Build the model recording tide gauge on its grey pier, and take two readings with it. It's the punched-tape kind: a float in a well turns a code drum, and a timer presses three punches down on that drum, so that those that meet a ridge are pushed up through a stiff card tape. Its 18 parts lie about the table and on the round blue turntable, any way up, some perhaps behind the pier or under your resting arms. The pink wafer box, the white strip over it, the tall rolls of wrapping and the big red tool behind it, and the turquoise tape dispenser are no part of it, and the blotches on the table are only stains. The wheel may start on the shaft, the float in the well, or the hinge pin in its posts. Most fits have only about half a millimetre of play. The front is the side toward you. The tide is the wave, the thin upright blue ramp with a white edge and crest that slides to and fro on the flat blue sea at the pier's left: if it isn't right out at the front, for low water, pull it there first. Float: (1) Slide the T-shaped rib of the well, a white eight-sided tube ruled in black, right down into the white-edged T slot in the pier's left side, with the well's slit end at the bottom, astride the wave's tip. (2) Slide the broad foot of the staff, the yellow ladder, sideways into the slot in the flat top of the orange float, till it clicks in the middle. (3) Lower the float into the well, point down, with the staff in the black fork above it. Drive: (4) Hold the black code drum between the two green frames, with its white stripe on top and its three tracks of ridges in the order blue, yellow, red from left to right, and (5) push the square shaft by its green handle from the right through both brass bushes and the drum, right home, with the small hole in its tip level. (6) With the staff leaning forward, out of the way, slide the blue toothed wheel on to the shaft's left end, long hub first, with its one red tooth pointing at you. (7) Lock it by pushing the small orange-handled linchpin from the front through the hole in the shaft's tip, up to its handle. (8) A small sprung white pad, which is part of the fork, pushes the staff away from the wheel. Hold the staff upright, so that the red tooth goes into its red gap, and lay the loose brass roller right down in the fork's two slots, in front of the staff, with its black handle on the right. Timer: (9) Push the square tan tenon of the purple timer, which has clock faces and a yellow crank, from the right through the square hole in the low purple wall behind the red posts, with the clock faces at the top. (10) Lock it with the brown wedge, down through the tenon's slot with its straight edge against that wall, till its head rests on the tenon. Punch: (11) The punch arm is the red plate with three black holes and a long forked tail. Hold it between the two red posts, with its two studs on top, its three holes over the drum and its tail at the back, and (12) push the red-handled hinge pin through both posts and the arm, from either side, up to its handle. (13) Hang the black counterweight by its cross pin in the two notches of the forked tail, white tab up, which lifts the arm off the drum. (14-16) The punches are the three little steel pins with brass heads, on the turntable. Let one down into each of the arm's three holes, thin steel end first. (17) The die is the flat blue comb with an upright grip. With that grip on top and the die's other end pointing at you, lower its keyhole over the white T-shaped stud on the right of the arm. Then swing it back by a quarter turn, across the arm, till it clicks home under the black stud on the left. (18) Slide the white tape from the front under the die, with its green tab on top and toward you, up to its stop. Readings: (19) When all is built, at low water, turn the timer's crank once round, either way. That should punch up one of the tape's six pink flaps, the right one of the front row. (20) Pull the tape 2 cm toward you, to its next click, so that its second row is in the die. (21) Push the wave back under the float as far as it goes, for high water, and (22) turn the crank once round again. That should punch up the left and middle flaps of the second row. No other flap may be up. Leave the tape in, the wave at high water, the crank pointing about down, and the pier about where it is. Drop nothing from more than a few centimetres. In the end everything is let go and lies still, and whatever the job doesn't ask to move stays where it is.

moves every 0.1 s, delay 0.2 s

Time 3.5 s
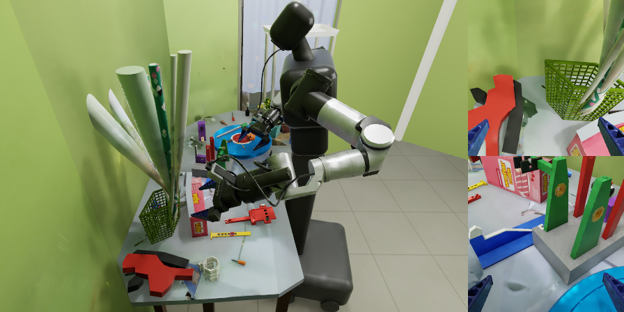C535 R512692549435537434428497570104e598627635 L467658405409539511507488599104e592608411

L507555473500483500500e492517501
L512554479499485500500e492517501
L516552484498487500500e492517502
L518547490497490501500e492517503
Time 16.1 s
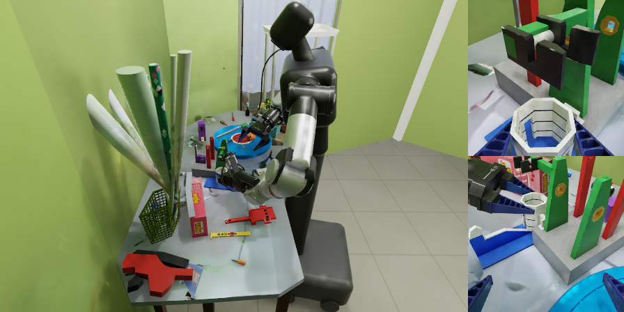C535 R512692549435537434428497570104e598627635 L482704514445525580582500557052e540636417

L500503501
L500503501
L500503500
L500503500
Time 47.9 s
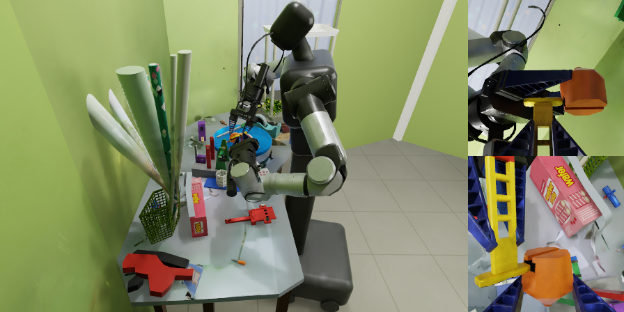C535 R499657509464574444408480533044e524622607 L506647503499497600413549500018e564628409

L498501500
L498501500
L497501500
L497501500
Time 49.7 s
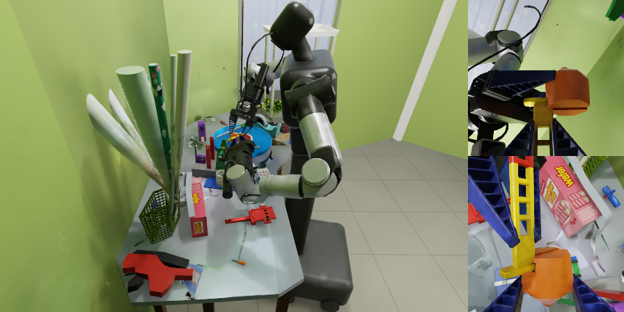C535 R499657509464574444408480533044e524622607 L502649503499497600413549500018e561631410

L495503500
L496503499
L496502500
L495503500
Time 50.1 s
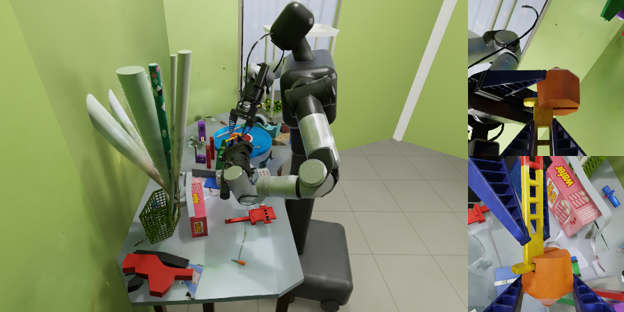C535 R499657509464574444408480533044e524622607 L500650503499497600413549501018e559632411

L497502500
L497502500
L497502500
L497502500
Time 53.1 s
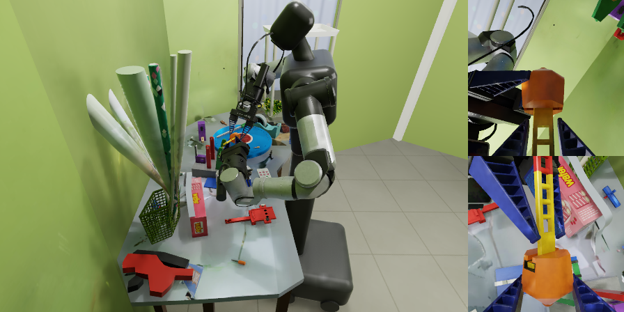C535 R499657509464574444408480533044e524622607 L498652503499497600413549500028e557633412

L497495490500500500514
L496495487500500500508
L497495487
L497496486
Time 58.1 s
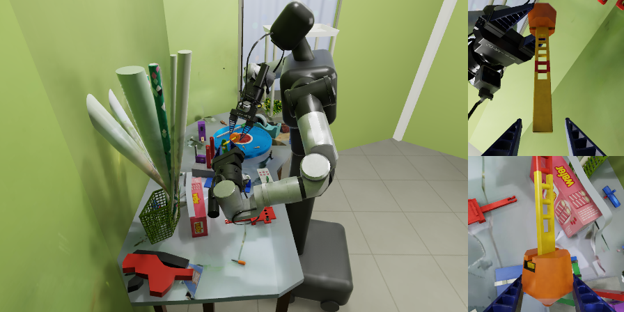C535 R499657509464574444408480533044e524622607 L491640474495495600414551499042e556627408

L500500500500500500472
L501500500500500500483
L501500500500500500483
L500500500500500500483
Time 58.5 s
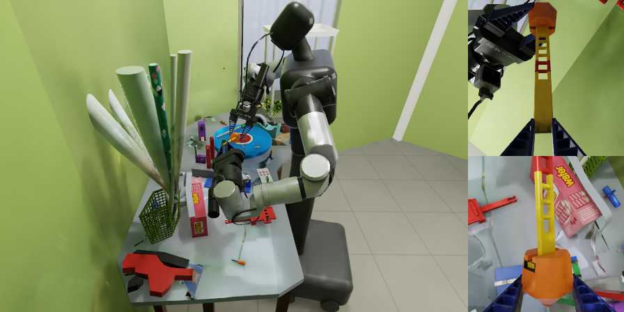C535 R499657509464574444408480533044e524622607 L491640475495494600414552499017e556627408

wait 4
R500500500500500501517
R500500500500500501517
R500500500500500500514
hold
hold
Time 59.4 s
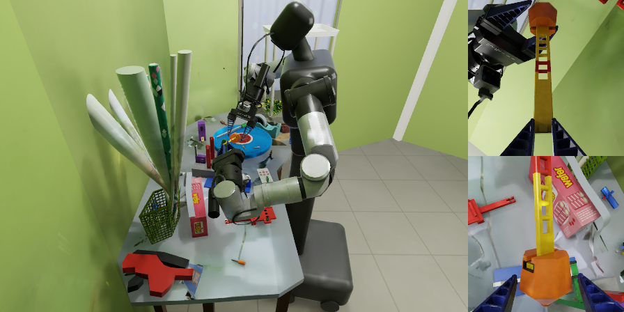C535 R499657509463574444408479533059e524622607 L491640475495494600414552499018e556627408

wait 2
R502497503
R503493506
R504491506
R504491505
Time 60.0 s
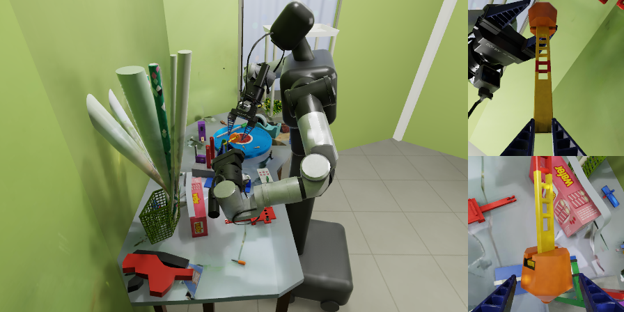C535 R500656510464574444408480533059e524621607 L491640475495494600414552499018e556627408

R503493504
R502494503
R503494504
R503494504 Le501505503
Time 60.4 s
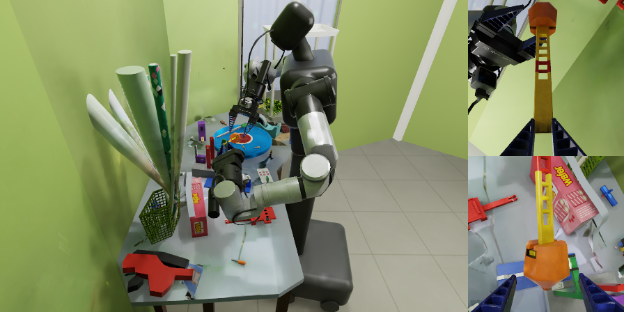C535 R501653512464574444408480533059e525620609 L491640475495494600414552499018e557627408

R502495503 Le501506503
R502495503
R502495503
R502496502
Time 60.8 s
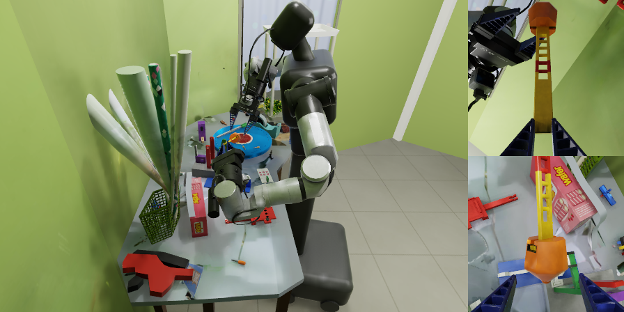C535 R502652513464574444408480533059e525619610 L491640475495494600414552499018e557628409

R502496502
R502496502
R502496502
R502497502
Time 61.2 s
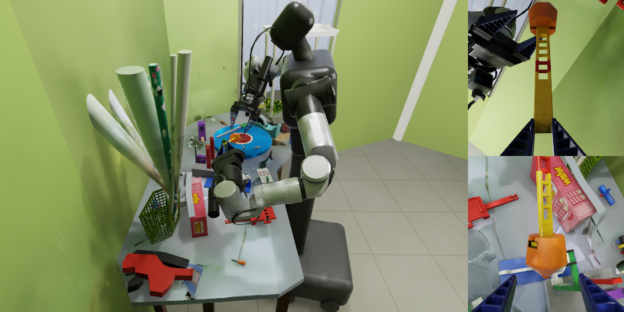C535 R502650514464574444408480533059e525618611 L491640475495494600414552499018e557628409

R501497502
R501497502
R502496502
R502496502
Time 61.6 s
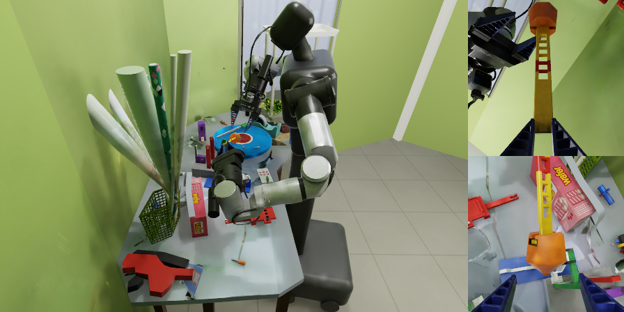C535 R503649515464574444408480533059e525617611 L491640475495494600414552499018e557628409

R502497502
R502497502
R502497501
R500498500
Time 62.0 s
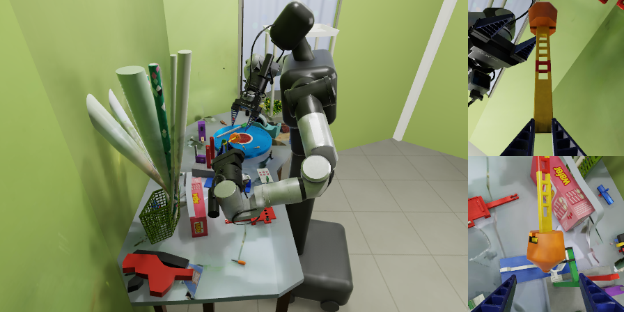C535 R503648516464574444408480533059e525617612 L491640475495494600414552499018e557628409

hold
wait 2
R501502502499501498500e503501504
R502509508495505492500e513505515
R502517516491510486500e527511529
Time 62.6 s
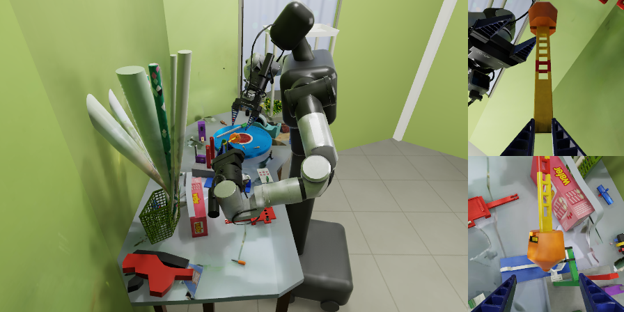C535 R504648516464574444408480533059e527617614 L491640475495494600414552499017e557628409

R503523523487515481500e539512538
R504525527485518478500e549510542
R504526531485520478500e554504540
R504524533486521480500e555498535
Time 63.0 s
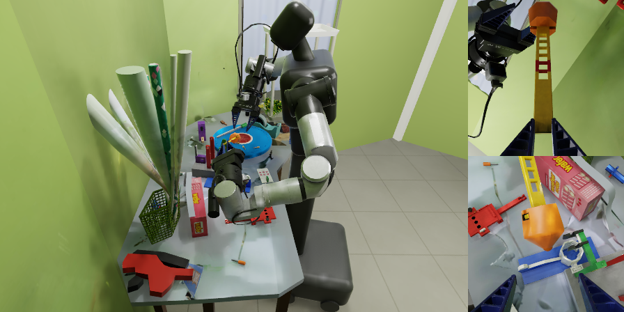C535 R505656524471572436415511551059e540619626 L491640475495494600414552499017e557628409

R504521532488519483500e550493528
R503515526491515488500e539491519
R502510518495510493500e524494511
R501505507498504497500e509498504
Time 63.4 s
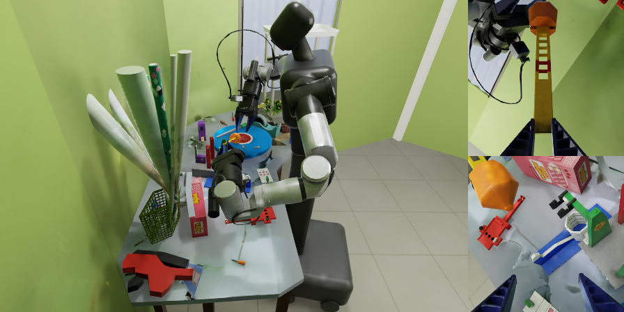C535 R507664537470566431438541567059e559618638 L491640475495494600414552499017e557628409

hold
hold
hold
hold
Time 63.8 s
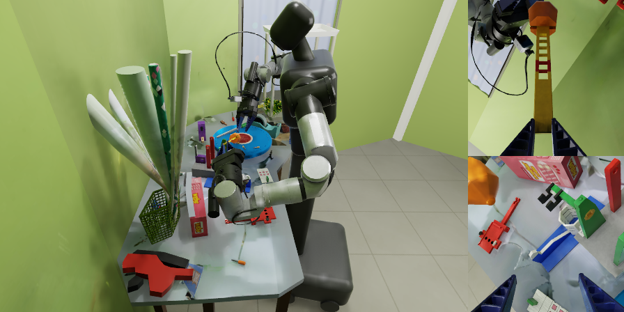C535 R507665538470566431440543568059e562617640 L491640475495494600414552499017e556628409

L504500508499503501490e496499499
L514498527498511505490e487496498
L530497549496521509490e475491497
L547496559496528511490e468487497
L561497556496531511490e466483497
L569499545496531511490e468480498
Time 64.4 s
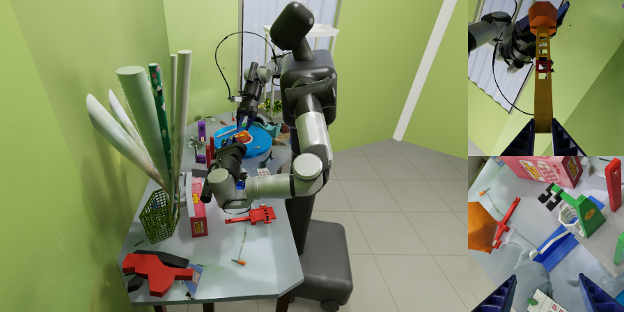C535 R507665538470566431440543568059e562617640 L502640491521499598411542520018e549625408

L568499531497527510490e473480499
L557499517499521507490e480482499
L536499507500513503490e488488500
L515500503499505501490e495495500
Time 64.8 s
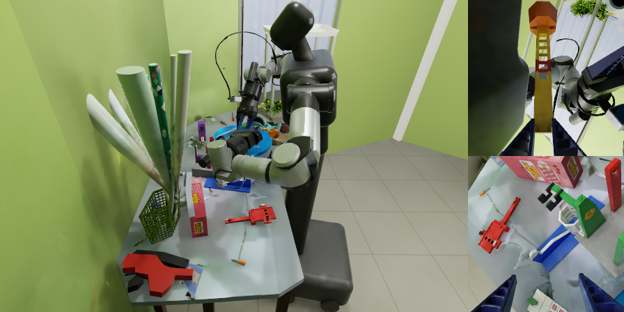C535 R507665538470566431440543568059e562617640 L528639505556509583420531551018e538618407

L504501501
hold
hold
hold
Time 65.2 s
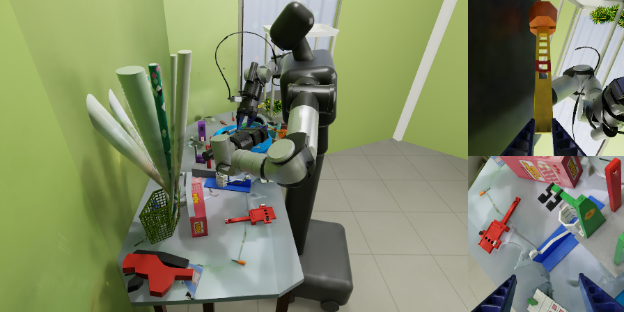C535 R507665538470566431440543568059e562617640 L532639506559510580422530554017e536616407

L500501500500500501490e498500501
L499502502501502502490e494501503
L498503505502504504490e487502506
L496506507503505507490e482503508
L495508509504506509490e478502511
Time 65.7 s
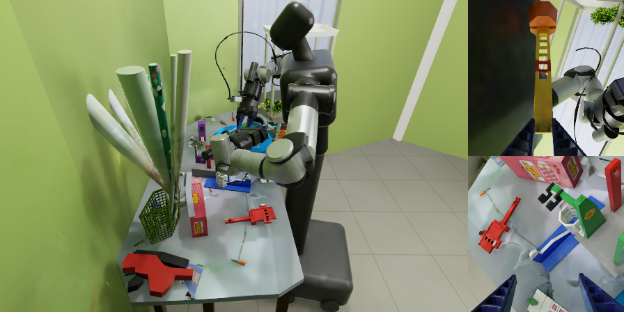C535 R507665538470566431440543567059e562617640 L531640507561511578422527557018e533616409

L495509510504508511490e474500513
L494511510503510512490e470498516
L493512510502511513490e469495518
L492514509502511514490e469491519
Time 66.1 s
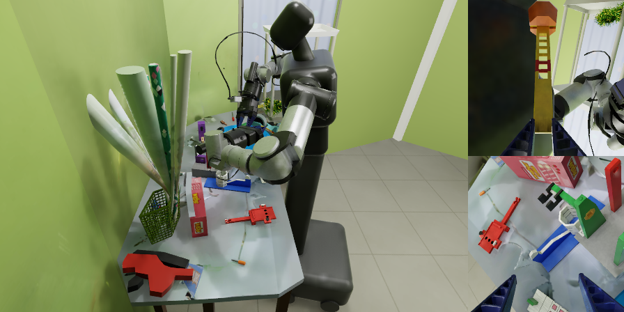C535 R507665538470566431440543567059e562617640 L529644511567517572426512566018e523616414

L490514508502511515490e469488520
L489515506500511515490e471485521
L487514504500511515490e473482521
L486514502499511514490e476481521
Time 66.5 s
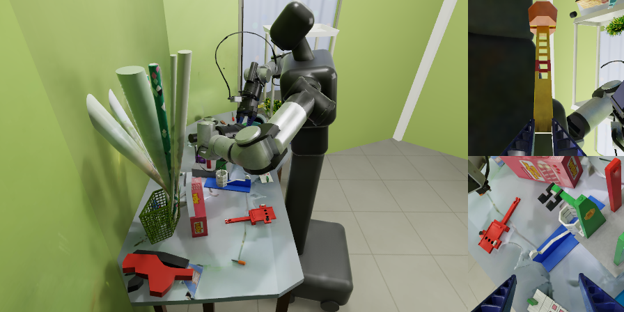C535 R507665538470566431440543567059e562617640 L526650514573530561437495578018e511611421

L485512500498510514490e479481519
L485510499498509512490e484481516
L486508498499507510490e487483514
L489506498499505508490e492487510
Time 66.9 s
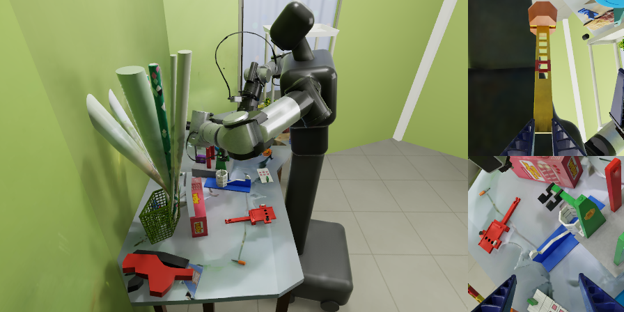C535 R507665538470566431440543567059e562617640 L520655514574546550451485586018e503604429

L493503499499503505490e495492506
L497502500e498497503
hold
hold
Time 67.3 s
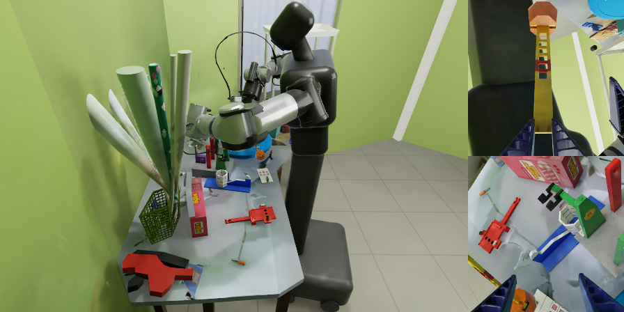C535 R507665538470566431440543567059e562617640 L517656513572552546457482588018e500600432

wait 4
L499501500499502501490e498498503
L496503501499507505490e492494513
L491505501498513510490e486488524
L485507499495519514490e481481536
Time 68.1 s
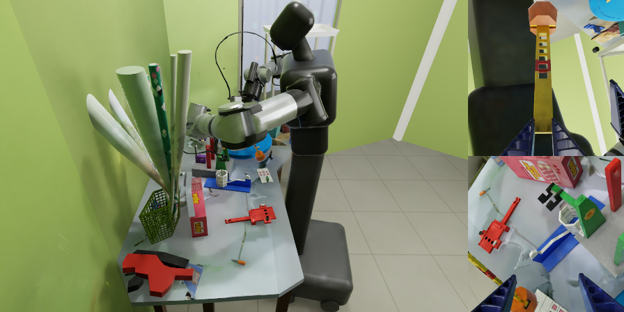C535 R507665538470566431440543567059e562617640 L516657514573554542461481590018e498598436

L478506497493522517490e481474544
L470503495491523519490e485468548
L465498493489522520490e490465548
L464493493489518519490e496466543
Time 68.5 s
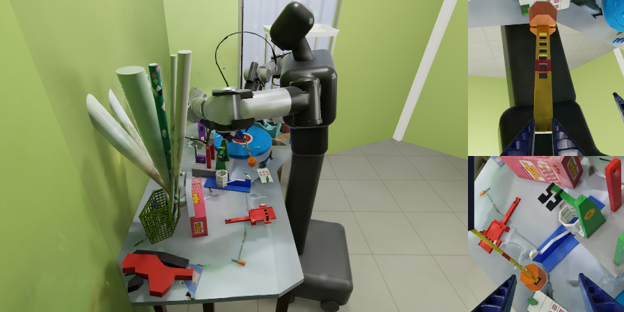C535 R507665538470566431440543567059e562617640 L508660512567573515495485599018e492589450

L468490494490514515490e500472533
L479492495493508510490e501482521
L491497498497503504490e501492508
L497500499
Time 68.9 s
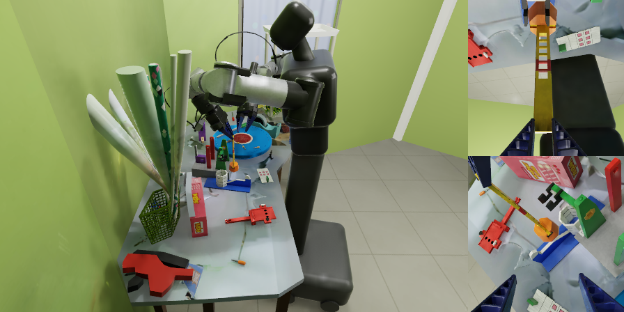C535 R507665538470566431440543567059e562617640 L496657510550586492518499598018e490579464

hold
hold
hold
hold
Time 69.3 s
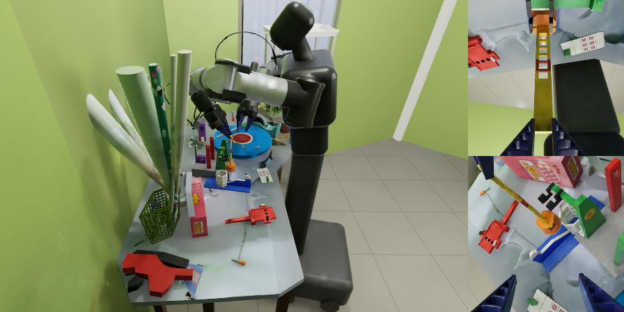C535 R507665538470566431440543567059e562617640 L495657510549586491518500598017e490578466

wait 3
L499500500
L497500500
L497500500
L497500500
L497500500
L497500501
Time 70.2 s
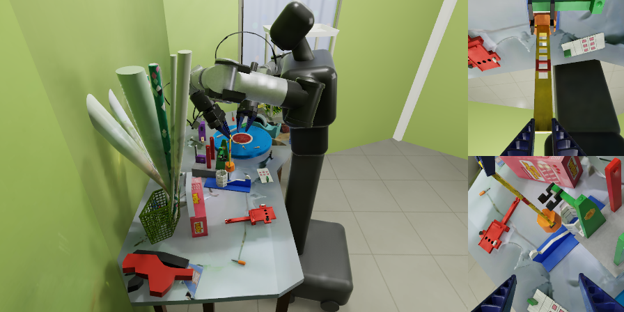C535 R507665538470566431440543567059e562617640 L494657510549586491519500598017e490578466

L497501501
L497501500501499499490
L497501500
L496500500
